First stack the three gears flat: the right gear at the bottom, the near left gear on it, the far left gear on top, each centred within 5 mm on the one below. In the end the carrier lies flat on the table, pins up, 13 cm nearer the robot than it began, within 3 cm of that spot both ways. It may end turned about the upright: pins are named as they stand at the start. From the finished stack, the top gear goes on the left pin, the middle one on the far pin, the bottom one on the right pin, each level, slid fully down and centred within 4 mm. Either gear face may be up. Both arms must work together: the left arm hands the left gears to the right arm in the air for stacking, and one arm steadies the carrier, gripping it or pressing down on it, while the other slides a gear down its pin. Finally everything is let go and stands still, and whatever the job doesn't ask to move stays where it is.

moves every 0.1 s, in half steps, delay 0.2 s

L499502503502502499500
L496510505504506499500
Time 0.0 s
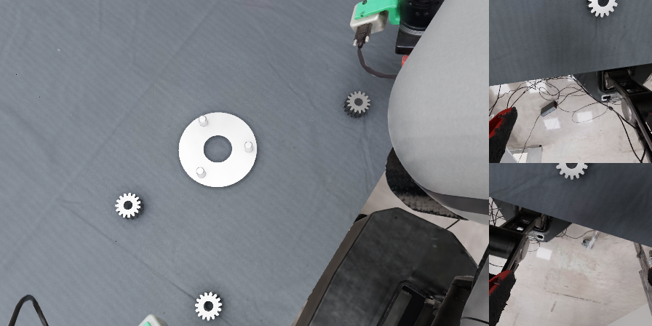C574 R565637328526595481528511595098 L493635222517598493568493573099

L496518512509512499500
L496526515511520498500
L498534518513524498500
L496540522518528498500
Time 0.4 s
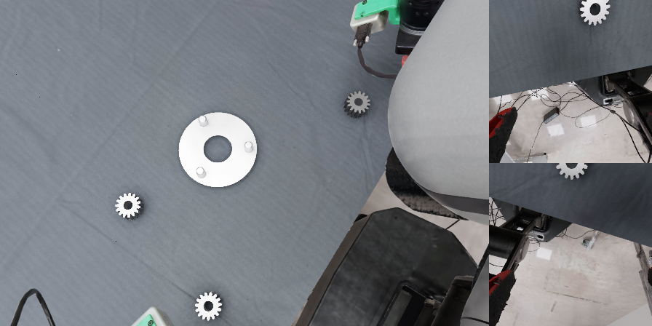C574 R565637328526595481528511595098 L492636224516599497573490567099

L496544522518532498500
L493548519517532500500
L493550519519536504500
L494552516521538505500
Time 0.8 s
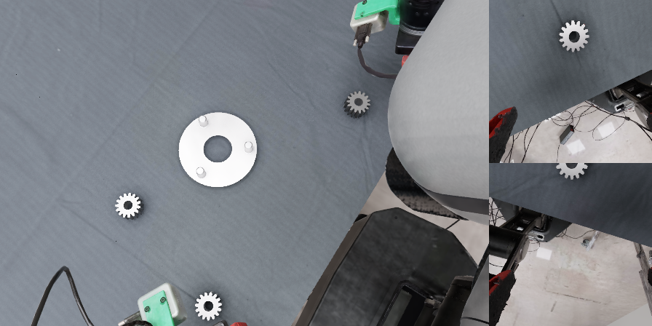C574 R565637328526595481528511595098 L490643230515599508587483546099

L495554511517538508500
L494554506516538509500
L498552504514538510500
L497548499512534511500
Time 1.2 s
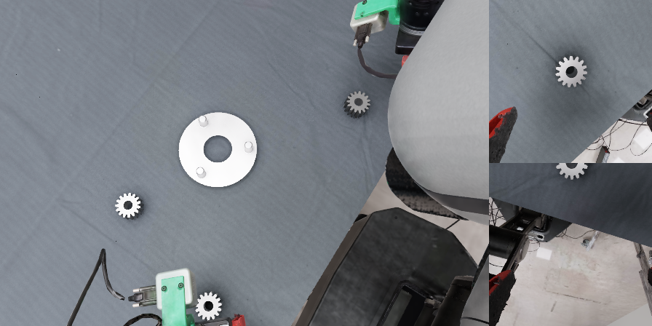C574 R565637328526595481528511595098 L487651236511597521598485514099

L499544496509532511500
L500540493507526510500
L500534493506522508500
L502528492502516506500
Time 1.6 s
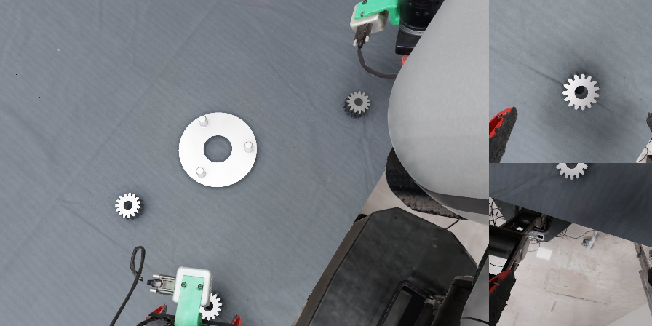C574 R565637328526595481528511595098 L485658238508595529599496486099

L501522490499508503500
L502514492
L500510493
L500508493
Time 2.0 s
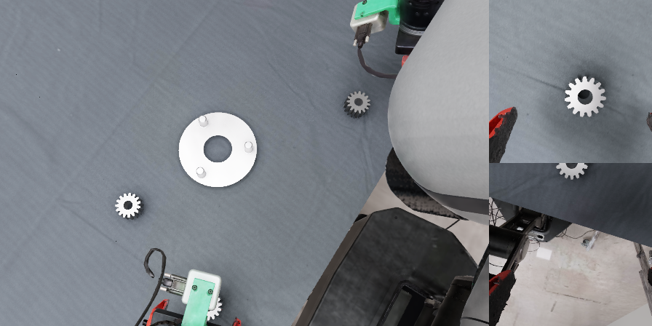C574 R565637328526595481528511595098 L485662238507595532597501476099

L500506493
L498506494
L499506496
L499506496
L501504497
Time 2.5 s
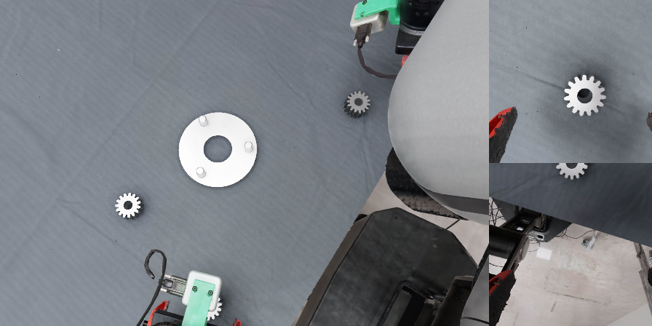C574 R565637328526595481528511595098 L485662238507595532597501476099

hold
hold
hold
L504512502500502500469
L506522506500502500469
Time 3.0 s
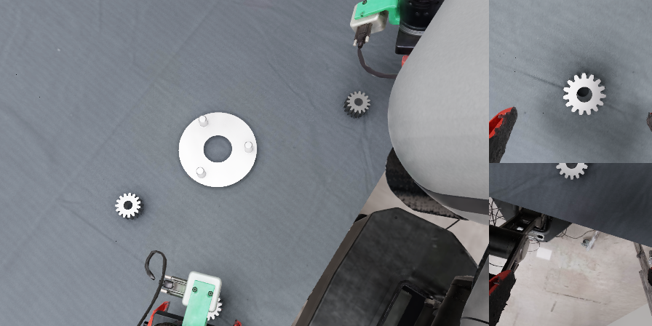C574 R565637328526595481528511595098 L485663238507595531597500476099

L509524506499502498483
L513526508
L511528509500504500500
L511526509
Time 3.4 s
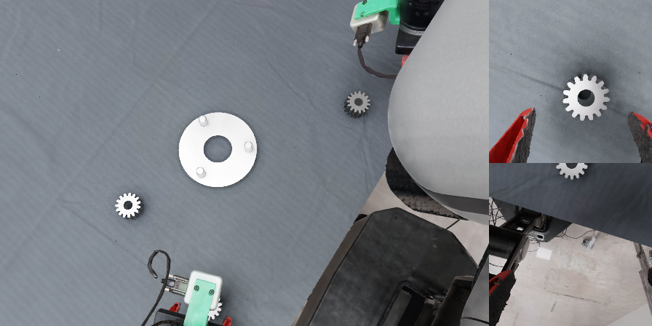C574 R565637328526595481528511595098 L485666238507595531597501476069

L511526509
L509528511501504497500
L510520508
L507514507
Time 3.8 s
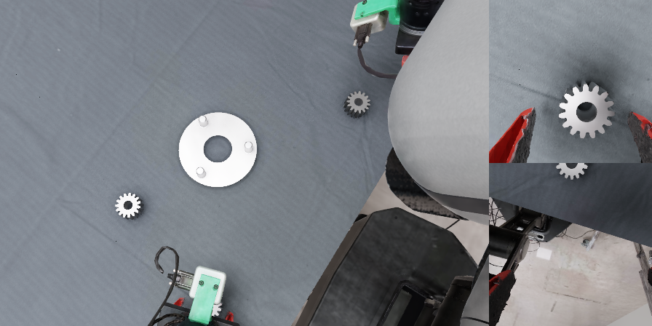C574 R565637328526595481528511595098 L486671239507595530597501474069

L506512508502504499500
L504508507500504500460
L506502506500502500460
L503500505502500499460
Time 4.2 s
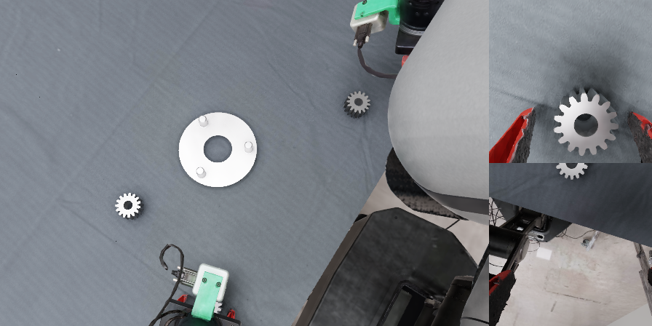C574 R565637328526595481528511595098 L487674240508595530596500472062

L504500502502500499460
L503500501500500500460
L503500501500500500460
R492502496495502503470 L503488501
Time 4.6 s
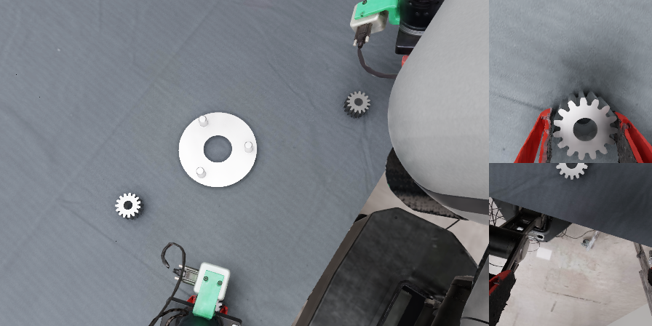C574 R565637328526595481528511595098 L487675241508595530596501472043

R484506494488504508470 L501476502
R478508493485506510483 L498468501
R482508495486508507500 L493464504
R480508492484508508500 L492464513511502498490
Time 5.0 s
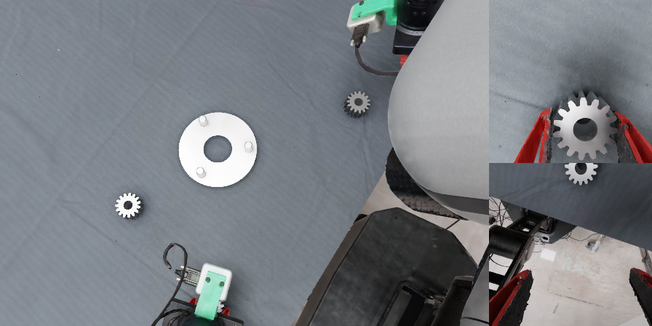C574 R563637327523594476528517594070 L488673240509595530596500472043

R474510491483508511500 L493466519517504493490
R476510492483508511500 L492468520517504493490
R476510492483508511500 L489474519517504493490
R474510491481508511500 L491476526519504492490
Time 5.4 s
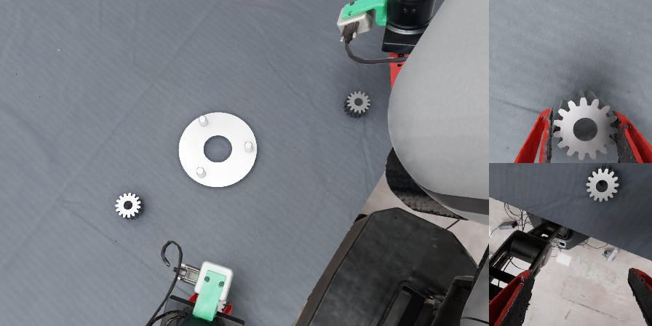C574 R558638324515592464530530590068 L489668242514592536595497469043

R477510491481508511500 L492478524517502493490
R477510491482510509500 L495480528519502492490
R477510491482510509500 L497480531520504491490
R476510492482508512500 L495482528518504491490
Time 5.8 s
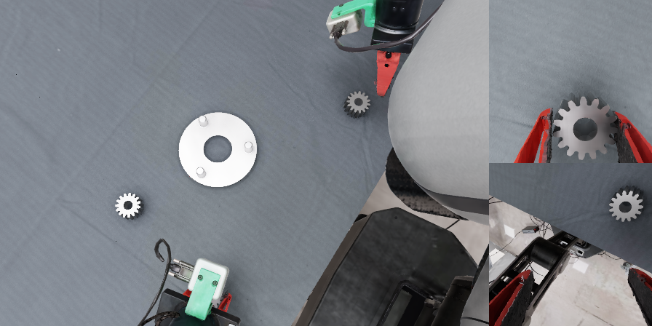C574 R553640322505587452531545584068 L489665247521586546594495465043

R476510492481508511500 L496482529518504491490
R476510492482508509500 L495480532519504492490
R477510491482508509500 L498480533519504492490
R478508488481508511500 L500482532519504489490
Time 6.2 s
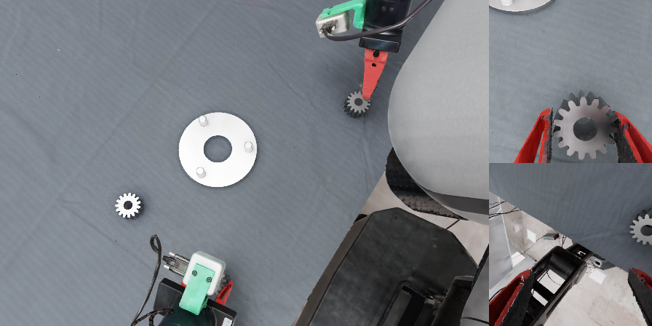C574 R547641320495580441529558576068 L490662252530578555592493461043

R476510490480508509500 L502482535519504489490
R477510491481508508500 L501484533518504491490
R477510491482508509500 L505484533519504489490
R478508488481506511500 L506484534520504487490
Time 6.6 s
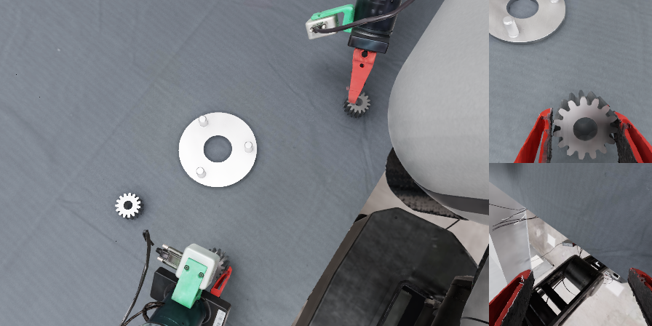C574 R542643318486571431527570566068 L490660257536569563590492456043

R478510488482506509500 L505484533518504488490
R476510490481508508500 L506486534517504489490
R474508486480508509500 L507484536518504488490
R477510487482506509500 L506484534518504488490
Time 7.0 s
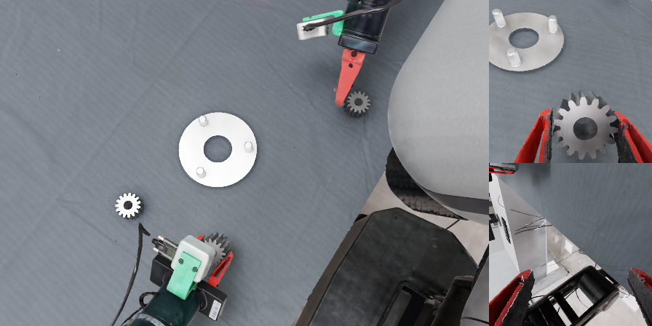C574 R537644316477560423524580556068 L490657263543558569587492452043

R477510487481506511500 L506484534518504488490
R474508486480508509500 L506484534518504488490
R475510488481508508500 L506486534518504488490
R476508485481506511500 L506486534518504488490
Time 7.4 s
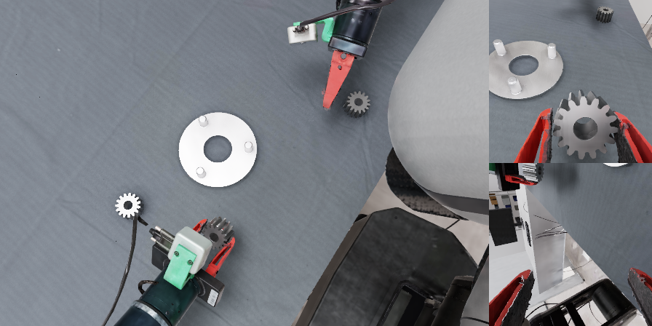C574 R532645314469547417518588543068 L492655268550546574584493447043

R474508486480506509500 L509486535517504486490
R474510486481506508500 L511486534515506487490
R474510486481508508500 L512486533515508487490
R474508483480508509500 L512484533517508486490
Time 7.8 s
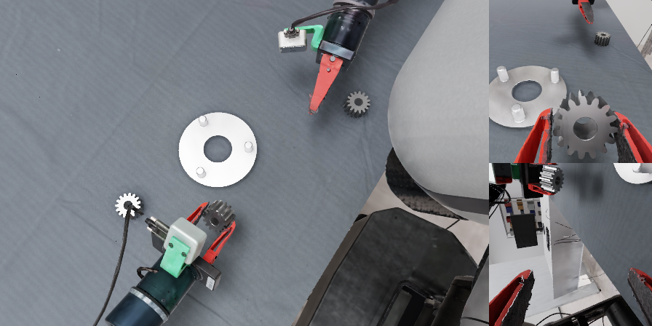C574 R527646311462533413512594531068 L492653274555532577582494444043

R476508485480506509500 L512484533517506486490
R476508485481506508500 L514484532517508486490
R474508483481506508500 L516482530517508486490
R476506482480504509500 L514482532518508488490
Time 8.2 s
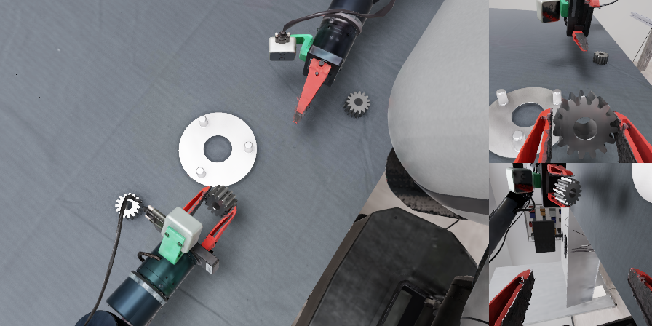C574 R521646309456518412505598518068 L493651280560519578580496440043

R476506482480504509500 L516480530518510488490
R478504481482506509500 L516480530517508486490
R481504482484504508500 L515480529517508489490
R487502487486502504500 L514484522513506491490
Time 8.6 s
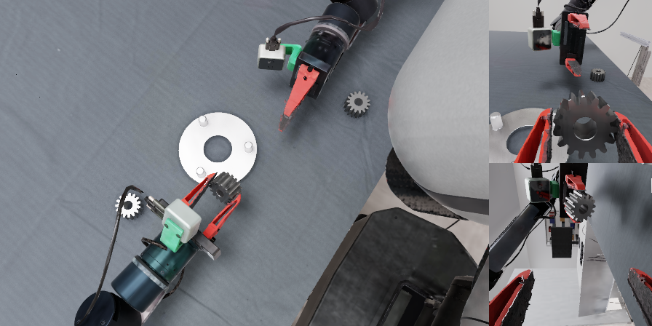C574 R516647307451503413498600505068 L494650285564506577577497436043

R485500488486502504500 L512482518512506492490
R487498487487504506500 L513480515512506489490
R488500486487504506500 L511480517513506491490
R489498488489502505500 L513480515512506492490
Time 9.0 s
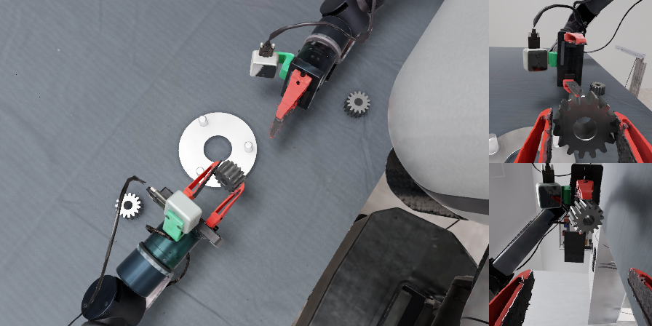C574 R513647305449493414492600496068 L496648288566496575575499434043

R489500491491502504500 L513480515510506493490
R492498491493502504500 L511482512508506494490
R491494487 L512478514506504494490
R489486483 L516472516504502495490
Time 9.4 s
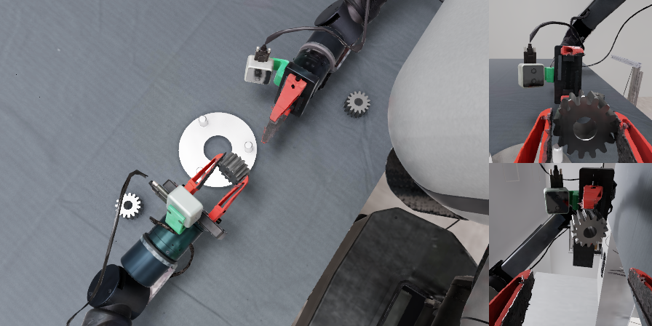C574 R510646303448485416488599490068 L497647291568490573573500432043

R483482482 L519468518
R485480481 L518466517
R491486489 L509472511
R497492495 L502480506
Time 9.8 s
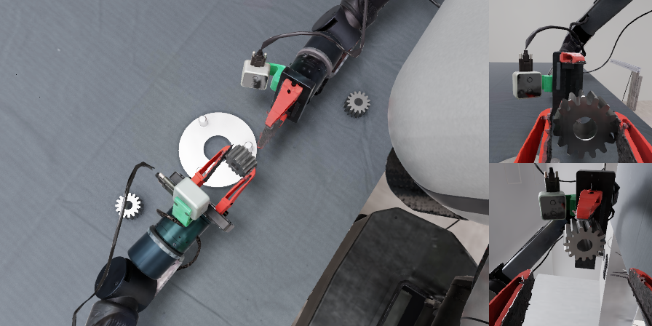C574 R508645301447485416489599489068 L500645293568488573573499432043

R497496499 L498484504
R497496499 L498486504
L498486504
L499484506
L499488503
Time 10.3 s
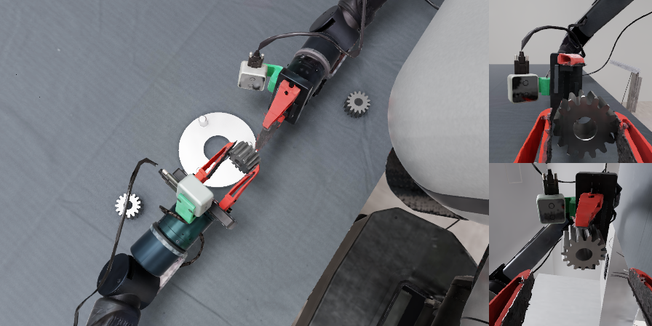C574 R508644300448484416488599489068 L501643294568488573573500432043

L501492502
L502496499
hold
hold
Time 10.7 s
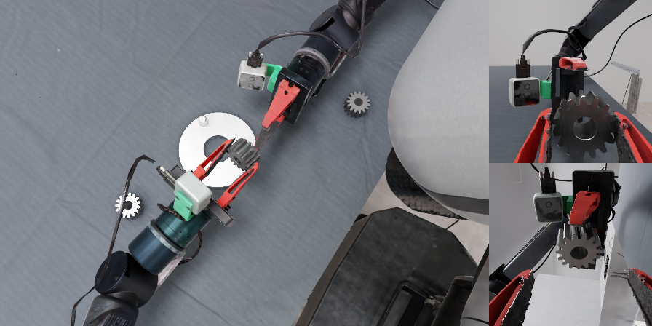C574 R508643300448484416488599489068 L501642294568487572573500432043

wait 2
R490500492496498498500
R481500486495498496500
R481500486
R483500485496500498500
R482500483495500496500
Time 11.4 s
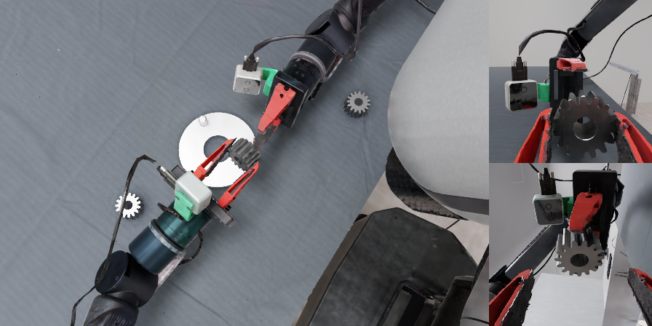C574 R506643298448483416489598486068 L501642294568487572573500431043

R486500486
R487500485495498496500
R484500484494500494500
R486500483494500494500
